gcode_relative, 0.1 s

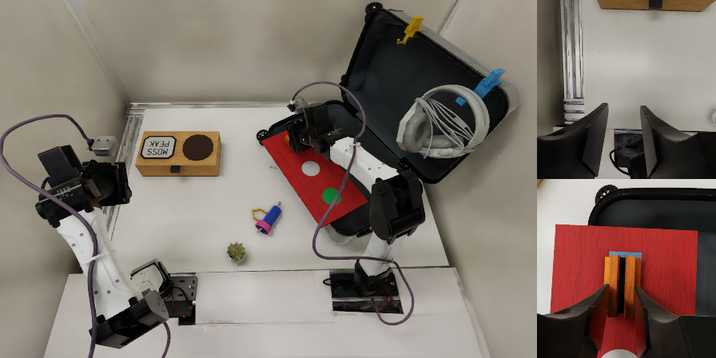R 442 -108 164, 68 37 -64, 49 -87 1, 26. L 191 370 278, 67 3 -74, 4 -100 -1, 35. Camera -180 5 950, 52 -2 -86, -2 -100 2

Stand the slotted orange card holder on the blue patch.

T1 G91 G1 X-0.2 Y-0.1 Z-2.5 A0.0 B0.0 C0.0 S0.0
T2 G91 G1 X0.0 Y0.0 Z0.0 A0.0 B0.0 C0.0 S36.0
